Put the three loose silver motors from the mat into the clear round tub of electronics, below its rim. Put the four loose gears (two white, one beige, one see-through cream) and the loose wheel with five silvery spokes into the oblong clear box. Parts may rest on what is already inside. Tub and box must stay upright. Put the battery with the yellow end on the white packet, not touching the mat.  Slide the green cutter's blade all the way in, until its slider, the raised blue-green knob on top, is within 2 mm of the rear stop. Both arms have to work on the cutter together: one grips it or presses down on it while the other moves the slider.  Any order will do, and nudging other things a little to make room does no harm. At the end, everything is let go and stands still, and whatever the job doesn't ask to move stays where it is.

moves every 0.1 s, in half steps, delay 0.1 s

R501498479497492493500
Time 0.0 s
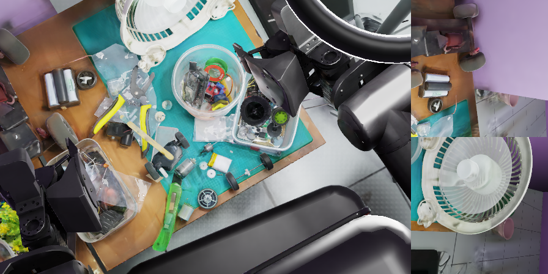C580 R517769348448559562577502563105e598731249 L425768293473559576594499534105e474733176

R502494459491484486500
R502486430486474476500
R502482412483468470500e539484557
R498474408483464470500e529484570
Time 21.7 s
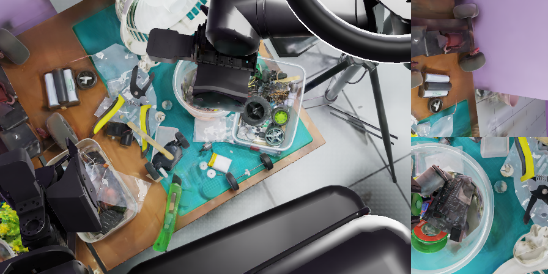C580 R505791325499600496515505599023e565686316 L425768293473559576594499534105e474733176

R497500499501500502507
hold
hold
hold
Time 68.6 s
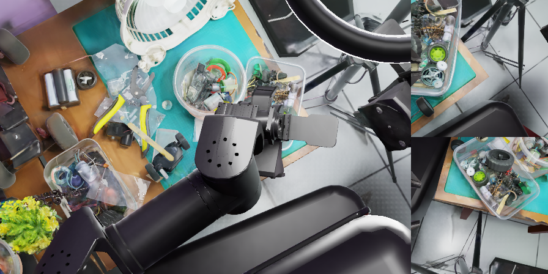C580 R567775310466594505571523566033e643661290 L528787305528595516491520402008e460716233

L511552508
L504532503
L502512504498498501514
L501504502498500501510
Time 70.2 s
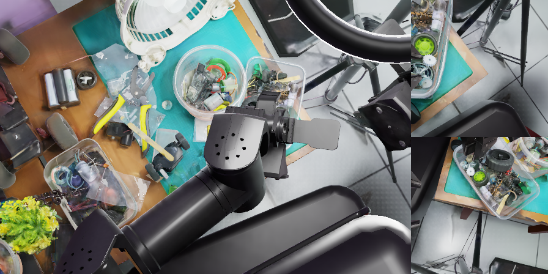C580 R567775310466594505571523566033e643661290 L529793305528595515490518402016e462717233

L458408491
L431430504500488496512
L410458517497474493512
L392486521494468492509
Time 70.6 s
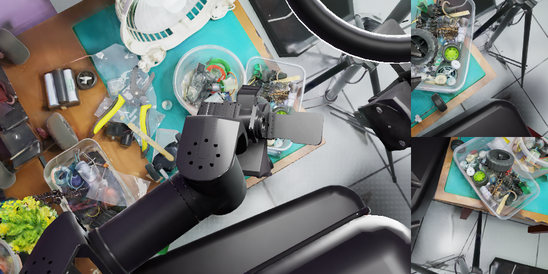C580 R567775310466594505571523566033e643661290 L515781305529594516499517401026e452715230

L393496523494468492500
L392502521492466493500
L389502523493466495500
L387504524493466495500
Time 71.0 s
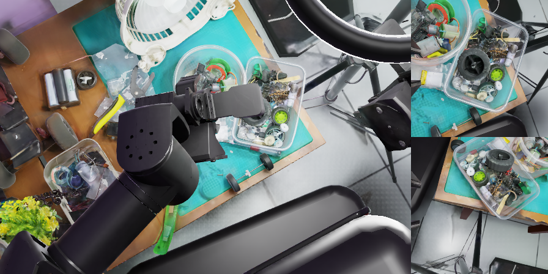C580 R567775310466594505571523566033e643661290 L494780310530594518522512403028e444713225

L386506522492466493500
L401528525494466492500
L413550531494466492500
L464582526492466493500
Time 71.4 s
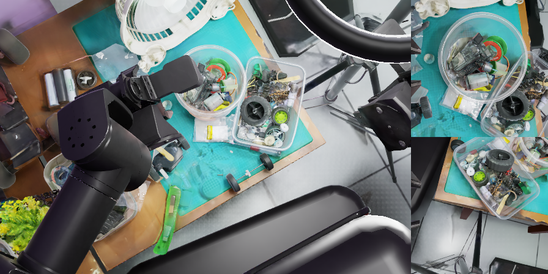C580 R567775310466594505571523566033e643661290 L474784315530593521544506411028e444713224

L503600525490466494500
L528588511489476492500
L514566506493482495500
L499534503497488499500
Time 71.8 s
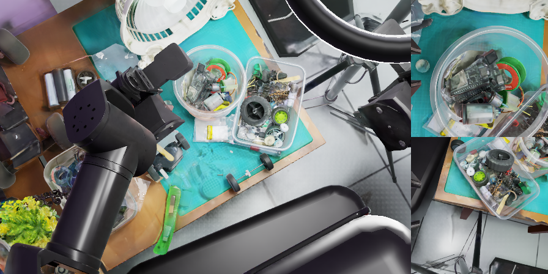C580 R567775310466594505571523566033e643661290 L476800320530593523560501420028e453716229

L503514496
L499504498e493494503
Le493494503
L496502497
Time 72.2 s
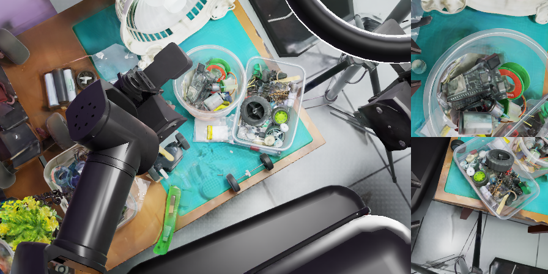C580 R567775310466594505571523566033e643661290 L477801320530592524562500421028e455716230

L497504495
hold
hold
hold
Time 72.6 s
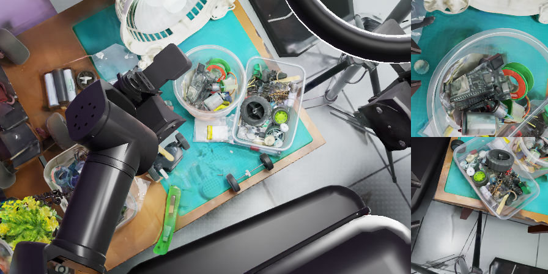C580 R567775310466594505571523566033e643661290 L476802320530593523562500421028e454716230

hold
hold
L504514505
L508526507
